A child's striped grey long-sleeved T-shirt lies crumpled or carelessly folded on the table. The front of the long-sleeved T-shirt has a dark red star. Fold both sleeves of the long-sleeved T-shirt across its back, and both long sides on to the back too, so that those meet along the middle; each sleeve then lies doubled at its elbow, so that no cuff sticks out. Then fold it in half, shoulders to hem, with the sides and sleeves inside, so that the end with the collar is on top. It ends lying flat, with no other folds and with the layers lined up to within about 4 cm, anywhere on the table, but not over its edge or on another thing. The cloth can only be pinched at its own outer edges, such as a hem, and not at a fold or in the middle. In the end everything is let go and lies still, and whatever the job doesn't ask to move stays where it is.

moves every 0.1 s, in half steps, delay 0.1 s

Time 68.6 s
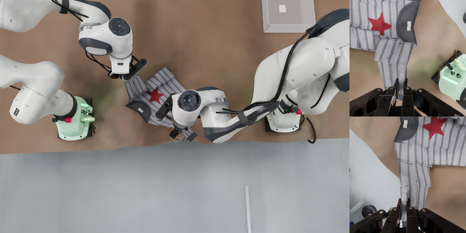C580 R508778285492599488558514580012e617659318 L441778346482597487436478426012e340670351

R596402530501488505490 L531388468500472493490
R595402532501488505490 L529388464500470493490e470514496
R594402531501488505490 L528388461500470493490e475510494
R594402526500486504490 L527386463501470494490
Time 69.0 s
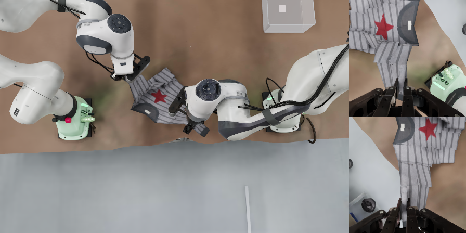C580 R518765288492599487552516584012e635657313 L446767340484598486443480420012e340670350

R591402520500484504490 L524388468503468495490
R587404518497484505490 L521388469502468497490
R578406517498482503490 L516388465502468497490
R570410519498480503490 L511388462499466497490
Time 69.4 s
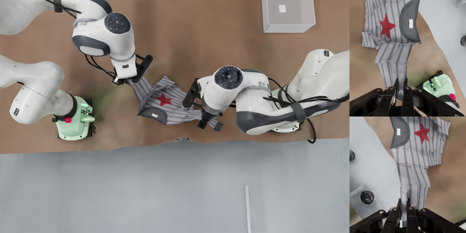C580 R532748290492599485543517589012e654660310 L451751331488598486454482413012e340668347

R561412518498478503490 L507388457501466498490
R553410516499478502490 L505388456501466498490e488500486
R549406516499476502490 L504388455501466498490e490498482
R546404516502476501490 L504390455501466498490
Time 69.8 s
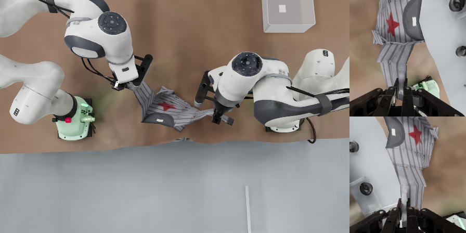C580 R539738292493598483533518592012e664662310 L453739323491598484464482408012e340667345

R544402520502476501490 L503390460500466500490
R544404524504476500490 L505392465502464501490
R529430525504484500490 L504418486502472501490
R517458526507492500490 L504446505503480502490
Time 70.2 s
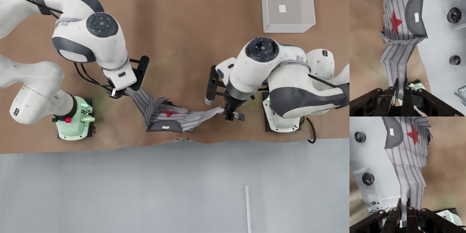C580 R546722292495598479519522596012e669664312 L454724311494598483477482404012e340666342

R508484526510498499490 L501468517502486501490
R503496525510500499490 L500478523501486503490
R503498525510500499490 L497480524501488503490
R502498524510500499490 L497478524501488503490
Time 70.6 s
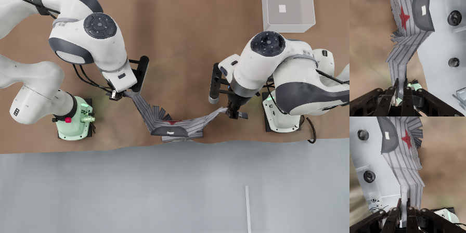C580 R547721293495598480518521596012e670665312 L454723311494598483479482404012e341666341

R502496520507502500490 L498480522500490500490
R502496513 L500486519500492500490
R500496507 L500494512
L499500506
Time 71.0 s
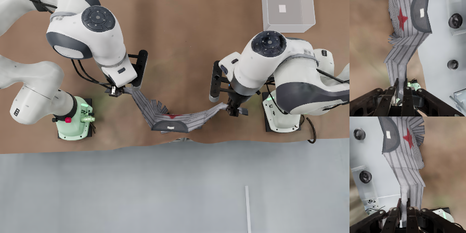C580 R547721295495598482517518597012e670665313 L454720313494598483483482403012e340666341

hold
hold
hold
hold
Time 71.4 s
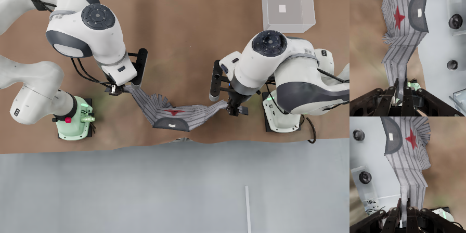C580 R547720296494598483519518597012e670665313 L454720314494598482484482403012e340666341

hold
hold
hold
hold
